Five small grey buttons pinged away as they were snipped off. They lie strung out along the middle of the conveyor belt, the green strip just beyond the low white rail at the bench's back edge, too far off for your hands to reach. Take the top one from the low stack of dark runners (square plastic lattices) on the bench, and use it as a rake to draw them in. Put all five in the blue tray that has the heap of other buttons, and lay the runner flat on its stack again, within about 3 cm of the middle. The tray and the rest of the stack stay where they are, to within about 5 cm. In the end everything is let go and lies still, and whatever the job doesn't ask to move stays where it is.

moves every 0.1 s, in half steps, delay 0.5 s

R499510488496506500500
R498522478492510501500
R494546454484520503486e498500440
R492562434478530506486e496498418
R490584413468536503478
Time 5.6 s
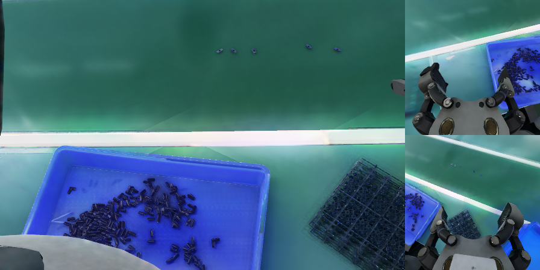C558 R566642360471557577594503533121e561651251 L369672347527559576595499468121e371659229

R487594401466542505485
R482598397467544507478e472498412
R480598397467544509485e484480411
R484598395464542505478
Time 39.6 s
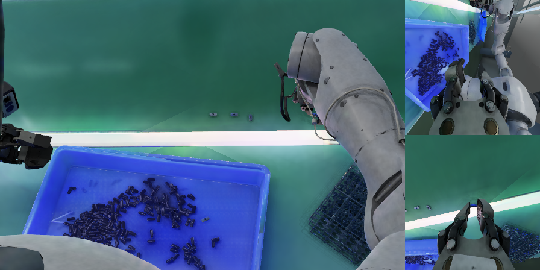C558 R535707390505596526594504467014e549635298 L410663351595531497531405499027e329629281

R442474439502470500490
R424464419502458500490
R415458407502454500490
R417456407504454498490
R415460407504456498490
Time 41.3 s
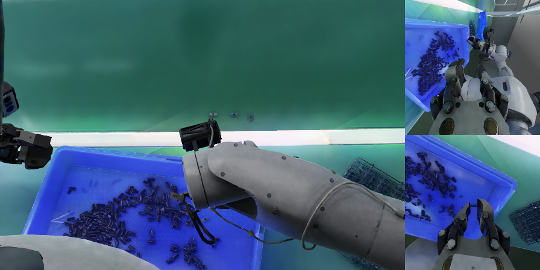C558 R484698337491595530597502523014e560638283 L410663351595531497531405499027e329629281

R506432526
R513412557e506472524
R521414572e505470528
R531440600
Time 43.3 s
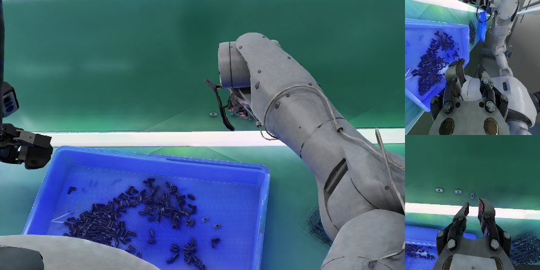C558 R501707392498596526600503499021e537636305 L410663351595531497531405499027e329629281

R499510512
R500524522
R499530514
R497530506
R496524500
R498518496
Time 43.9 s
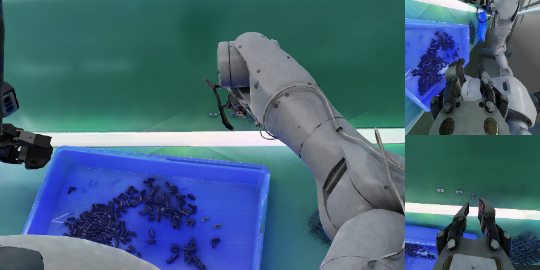C558 R501707392497596527600503500021e536636305 L410663351595531497531405499027e329629281

R500508498500498500479
R500504498500498500479
R500496498500500500490
R502490498
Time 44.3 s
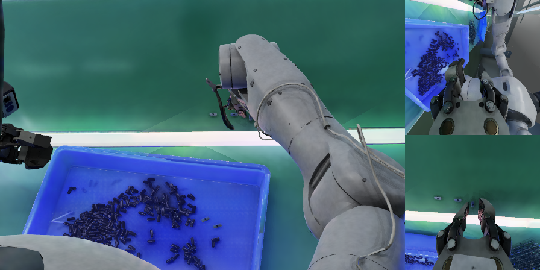C558 R501712395497596527600503500021e532636307 L410663351595531497531405499027e329629281

R504472500
R506454501
R504466504
R504488502
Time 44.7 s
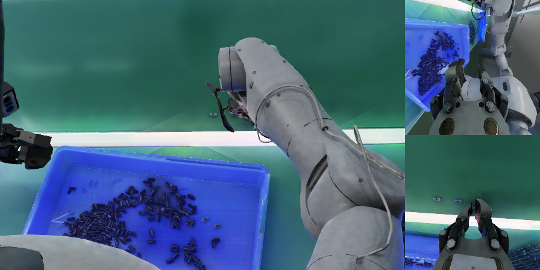C558 R500713395497596527600503501005e531637307 L410663351595531497531405499027e329629281

R504500498
R504502498
R506502497
R506502497
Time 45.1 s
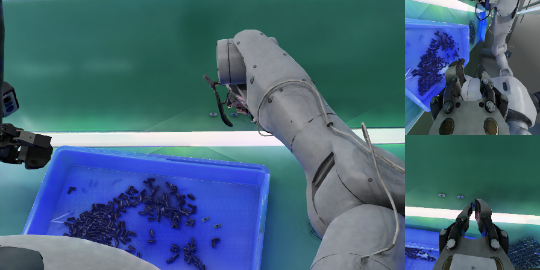C558 R500707395496596527600503501005e533635307 L410663351595531497531405499027e329629281

R504502498
hold
hold
hold
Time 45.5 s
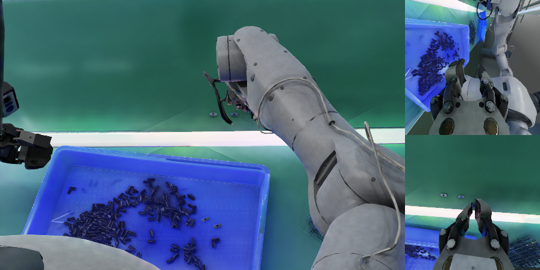C558 R500706395497596527600503501005e534635307 L410663351595531497531405499027e329629281

R490492481500496500496
R480482462500492500496
R465466427502484500496
R455454402504478500496
R448450388504474502496
R449448386504476502496
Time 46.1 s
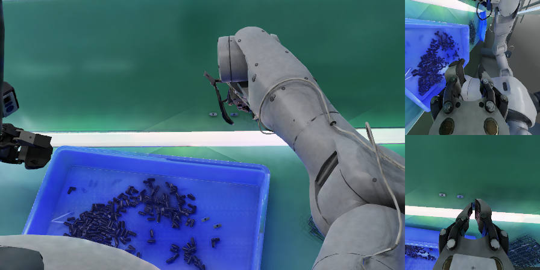C558 R500706394497596527600503501005e536635305 L410663351595531497531405499027e329629281

R449462384502480500496
R445478383502486500496
R448512392500492500496
R455540406e506514483
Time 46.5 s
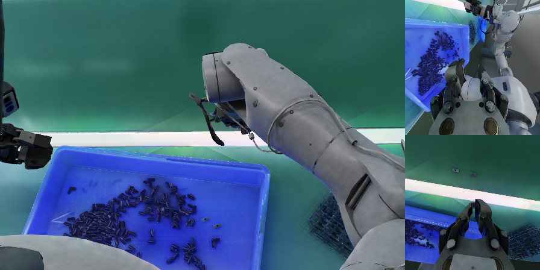C558 R492699378493596528599503512005e545636300 L410663351595531497531405499027e329629281

R469570431e498528478
R479588450
R485576465498500500524
R488554475498498500524
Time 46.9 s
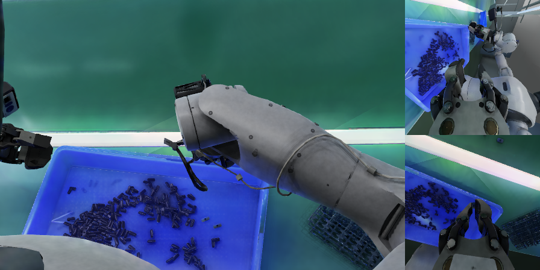C558 R481692355490595529597503523005e553636294 L410663351595531497531405499027e329629281

R494508497500498500517
R499478506
R503434532e503482516
R508404545e506468526
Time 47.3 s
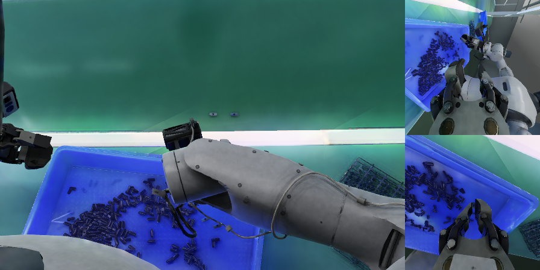C558 R476708341490595528597503524010e552641290 L410663351595531497531405499027e329629281

R517412579
R526436602
R535474621502514500500
R536498629500522502500
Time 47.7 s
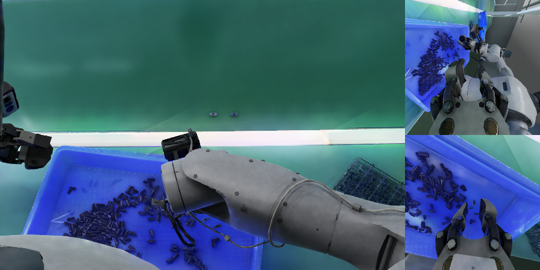C558 R475707341490596527597503525027e552642289 L410663351595531497531405499027e329629281

R536520629498532502500
R536530627496540500500e429488553
R526544608496532500500e422490549
R523548596498522500500
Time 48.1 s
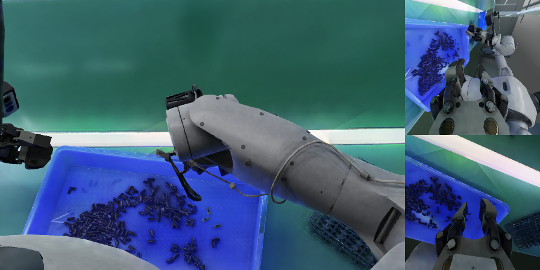C558 R481693360491596528597503522027e549636296 L410663351595531497531405499027e329629281

R511544559498512500500
R503532536
R495514516
R495502507
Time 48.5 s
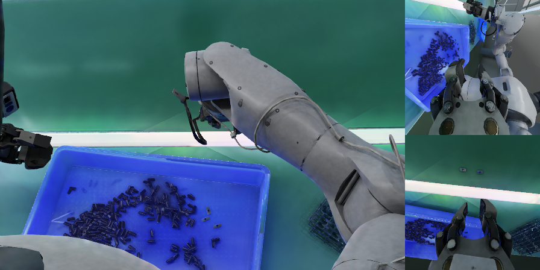C558 R489698383497596527600503501027e540635304 L410663351595531497531405499027e329629281

R494496503
R494496503
R496496502
R496496502
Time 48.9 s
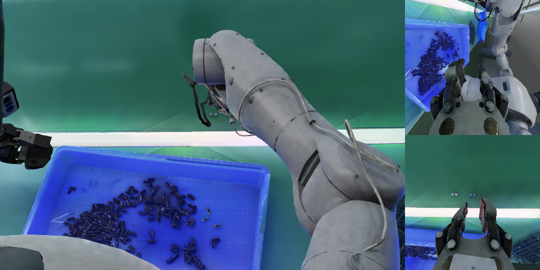C558 R492707394500596526600502493027e529635309 L410663351595531497531405499027e329629281

R496498502
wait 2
R501512510500496500500
R502524520500494500500
R501530514
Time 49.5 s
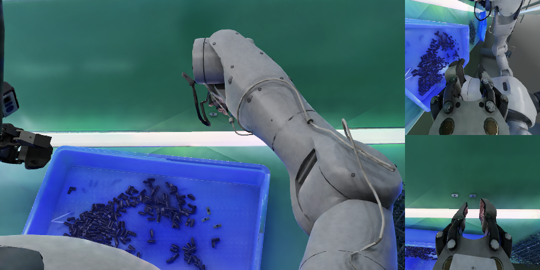C558 R491707395499596527600503493027e528635309 L410663351595531497531405499027e329629281

R499530506
R496522502
R498518498
R498508498500498500473
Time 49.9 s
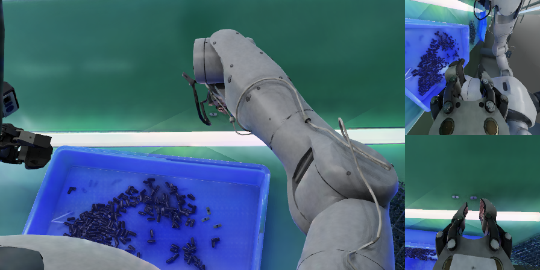C558 R492709397498596527600503496027e526635310 L410663351595531497531405499027e329629281

R500506496500500500473
R502498498500500500485
R504490498498500500487
R504470500498500500487
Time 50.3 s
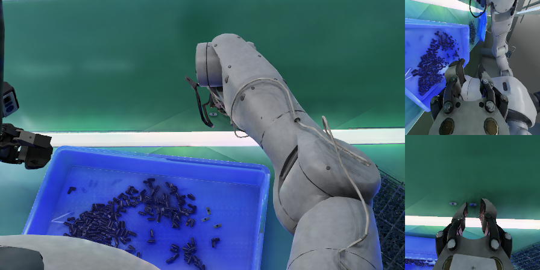C558 R491713398498596527600503496027e522635310 L410663351595531497531405499027e329629281

R504452502500500500487
R506468503
R506490501
R506502499
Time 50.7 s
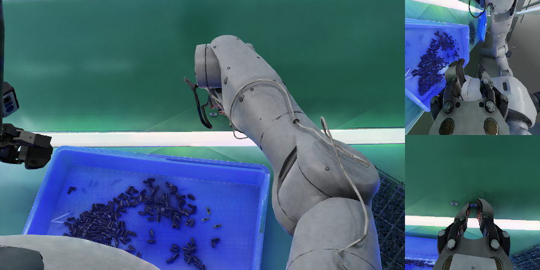C558 R491713398498596526600503497014e523635310 L410663351595531497531405499027e329629281

R504502500
R504502498
hold
hold
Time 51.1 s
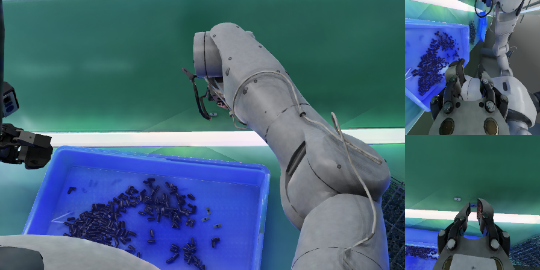C558 R491706398497596527600504497014e525633311 L410663351595531497531405499027e329629281

R504502500
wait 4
R496492478502496500490
R492482457502492500490
R486466419502484500490
R484452393504480500490
R483450379504476502490
R483450377504476500490
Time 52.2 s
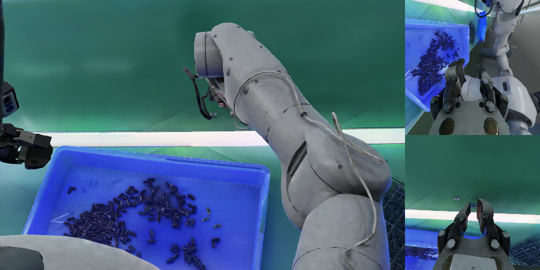C558 R491706397498596527600503497014e527634310 L410663351595531497531405499027e329629281

R482464373502482500490
R480478371502486500490
R483514383500492500490
R483542399
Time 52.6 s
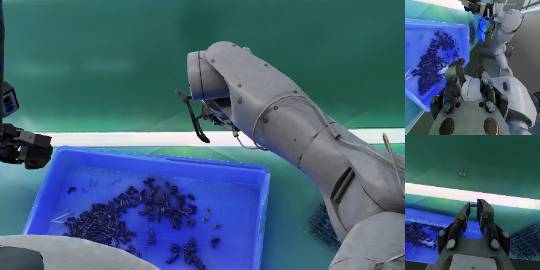C558 R487698380494596528600504508014e542635302 L410663351595531497531405499027e329629281

R489572425
R491588447
R495574464498500500515
R496554474498500500515
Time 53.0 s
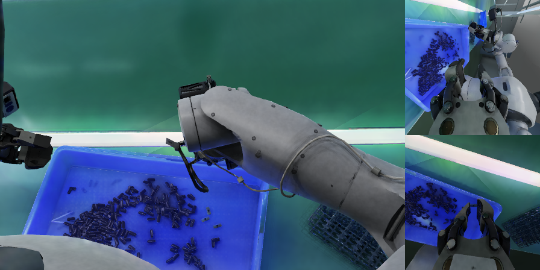C558 R484692354491595529598503519014e554635293 L410663351595531497531405499027e329629281

R496508496500500500511
R497476506
R493430533e496486522
R492402549e493472535
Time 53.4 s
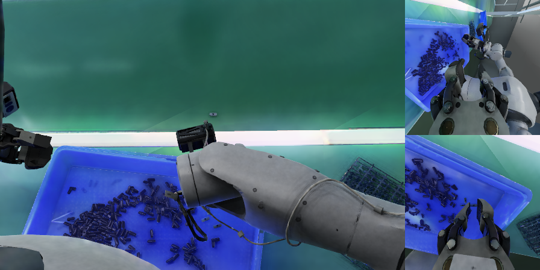C558 R482706341491595529598503520015e556640286 L410663351595531497531405499027e329629281

R490412583
R492436607
R493474625502508502500
R490498635500516502500
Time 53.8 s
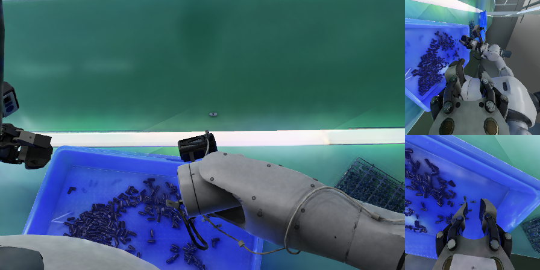C558 R482705340492596527598502520027e555641287 L410663351595531497531405499027e329629281

R488520634496522500500
R486528634496528500500e398488566
R486540614498522500500
R487548598498514500500
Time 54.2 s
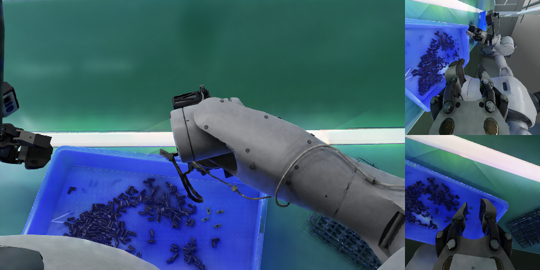C558 R481693356492596528598503520027e551637294 L410663351595531497531405499027e329629281

R488544561498508502500
R487530535
R489514515
R492502505
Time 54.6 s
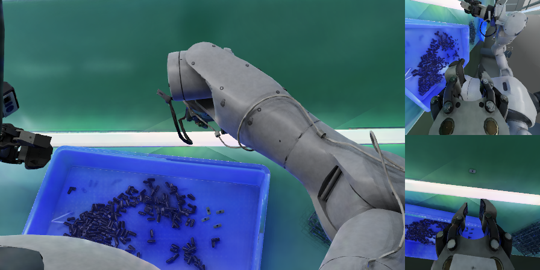C558 R481699387497596528600502502027e532636307 L410663351595531497531405499027e329629281

R492496503
R494496503
R496498502
hold
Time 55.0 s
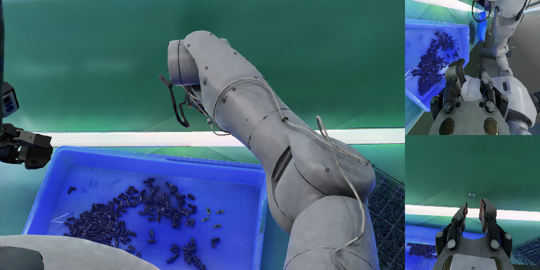C558 R480707395498596527600503498027e520635311 L410663351595531497531405499027e329629281

hold
R499512510
R500524522
R499530516
